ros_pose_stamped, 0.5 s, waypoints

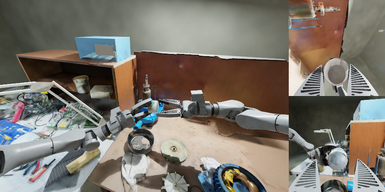R 549 -65 293, 22 97 -11, 97 -23 0, 114. L 567 -16 289, 43 -86 27, -26 16 95, 78. Base. Camera 46 22 651, 87 -1 -50, -1 -100 0
right_pose: {position: {x: 0.5494, y: -0.0646, z: 0.2929}, orientation: {x: -0.583, y: -0.463, z: -0.522, w: 0.415}}
right_gripper: {position: 0.1137}
left_pose: {position: {x: 0.5665, y: -0.0160, z: 0.2894}, orientation: {x: 0.599, y: 0.094, z: 0.244, w: 0.757}}
left_gripper: {position: 0.0781}
base: {forward: 0.0000, left: 0.0000, turn_left: 0.000}

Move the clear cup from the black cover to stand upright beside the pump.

right_pose: {position: {x: 0.5429, y: -0.0918, z: 0.2948}, orientation: {x: -0.584, y: -0.464, z: -0.521, w: 0.416}}
right_gripper: {position: 0.1200}
left_pose: {position: {x: 0.5666, y: -0.0160, z: 0.2893}, orientation: {x: 0.599, y: 0.094, z: 0.244, w: 0.757}}
left_gripper: {position: 0.0756}
base: {forward: -0.0001, left: -0.0001, turn_left: 0.000}
